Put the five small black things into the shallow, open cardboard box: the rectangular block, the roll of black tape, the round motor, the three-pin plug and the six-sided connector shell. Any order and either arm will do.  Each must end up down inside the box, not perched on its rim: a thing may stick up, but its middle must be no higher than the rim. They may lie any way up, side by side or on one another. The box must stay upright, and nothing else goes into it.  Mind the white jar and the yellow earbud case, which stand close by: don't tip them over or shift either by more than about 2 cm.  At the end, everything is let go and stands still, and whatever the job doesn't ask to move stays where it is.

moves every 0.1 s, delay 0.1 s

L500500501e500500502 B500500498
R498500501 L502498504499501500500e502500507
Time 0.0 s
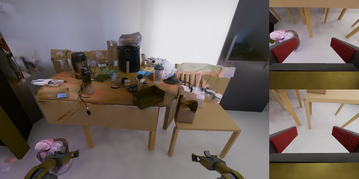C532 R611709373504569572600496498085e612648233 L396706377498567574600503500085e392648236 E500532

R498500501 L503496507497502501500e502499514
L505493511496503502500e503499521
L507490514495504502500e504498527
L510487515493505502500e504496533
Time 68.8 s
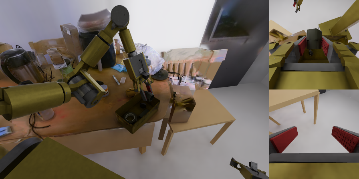C542 R657708318533569564590496457085e599647190 L518616360535586464429500430038e442584352 E524542

L498511498
L498513498
L498510498
L498510498
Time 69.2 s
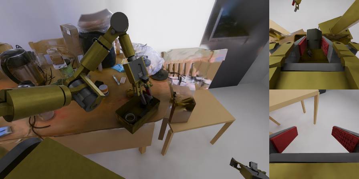C542 R657708318533569564590496457085e599647190 L518620359535586464429500430038e441588352 E524542

L498513498
L498510498e493505501
L498510498e493505501
L497513498
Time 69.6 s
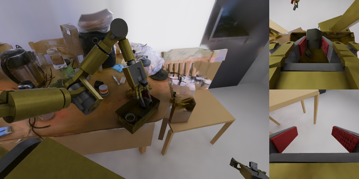C542 R657708318533569564590496457085e599647190 L517624359535586464429500430038e439592351 E524542

L498511498
L498511498
L498513498500500501500
L498510499
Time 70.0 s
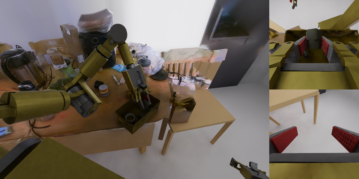C542 R657708318533569564590496457085e599647190 L516629358535586464429500430038e437595351 E524542

L499510499
L499513499
L499511499
L500511500
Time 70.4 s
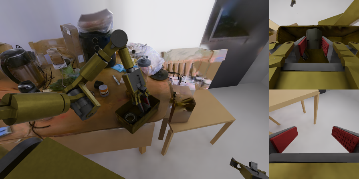C542 R657708318533569564590496457085e599647190 L515634357535587464429499430038e436598350 E524542

L500513500
L500508500
L499503500
L500502500
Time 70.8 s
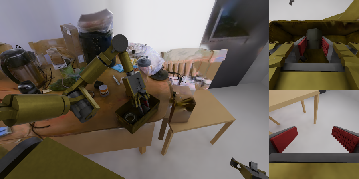C542 R657708318533569564590496457085e599647190 L515638357535587464429499430038e435600349 E524542

L500502500500500500514
L500501500500500500512
L500500500500500500510
hold
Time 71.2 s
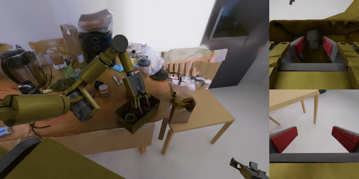C542 R657708318533569564590496457085e599647190 L515638357535587464429499430048e435601349 E524542

hold
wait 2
L500494500
L500488500
L501490500
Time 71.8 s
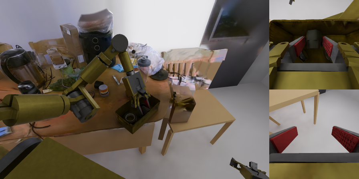C542 R657708318533569564590496457085e599647190 L515637358534587464429499430049e436600349 E524542

L500490500
L500487500e498491505
L501490500
L500491501500500500527
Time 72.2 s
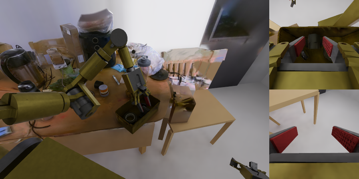C542 R657708318533569564590496457085e599647190 L516632357535587464429500430049e436597350 E524542

L500488500500500500527
L500490500500500500520
L500490500
L500487500
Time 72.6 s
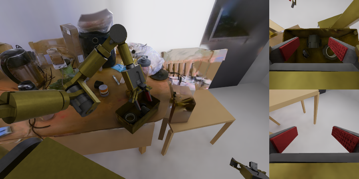C542 R657708317533569564590496457085e599647190 L515628358534587464429500430076e436594351 E524542

L501491500
L501491500
L500487500
L500490500
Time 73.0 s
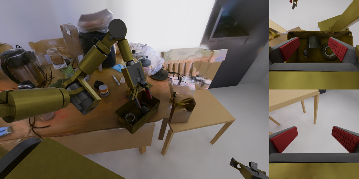C542 R657708317533569564590496457085e599647190 L515624358534587464429499430076e437592352 E524542

L500496500
hold
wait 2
L485505523503496503500e492497504
L441515577509486510500e470488513
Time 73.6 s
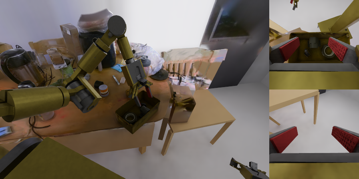C542 R657708317533569564590496457085e599647190 L514622359534587465429500429076e436589353 E524542

L383517624514476518500e446478520
L416507580508483512500e463485513
L398499570507482513500e459483510
L359495579509478517500e447477509
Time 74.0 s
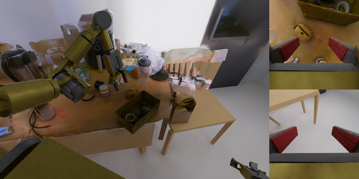C542 R657708317533569564590496457085e599647190 L479627397523596486449499414076e421583359 E524542

L408493546505485510500e465485505
L451494519502492505500e483491502
L474496509501496503500e492495501
L490498503
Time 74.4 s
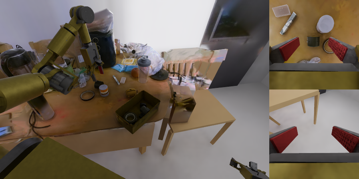C542 R657708318533569564590496457085e599647190 L444625415511599496467500406076e409578361 E524542

hold
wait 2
L500506501
L501512501
L501512500500501501500
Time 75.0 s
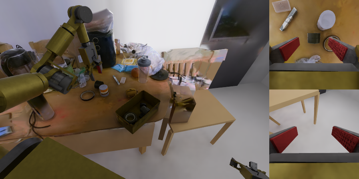C542 R657708318533569564590496457085e599647190 L443625416510599497468500405076e408578361 E524542

L501512500
L500514500
L500512499
L500512499
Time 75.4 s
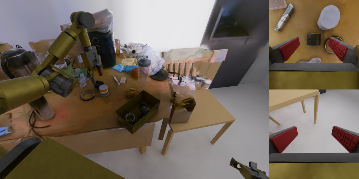C542 R657708318533569564590496457085e599647190 L443631415510599496467500406076e407581360 E524542

L500514500
L500512500500501500500
L500512500
L499514500
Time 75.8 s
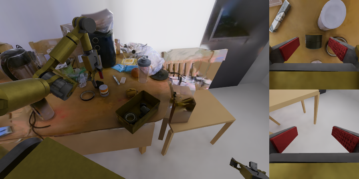C542 R657708318533569564590496457085e599647190 L444636415510599496466500406076e407585359 E524542

L499512499
L500512500
L500514500
L500510499
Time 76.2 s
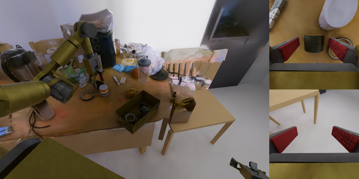C542 R657708318533569564590496457085e599647190 L444642415509599496466500406076e406588358 E524542

L500505499
L499502500
L499501500500500500491
L500501500500500500491
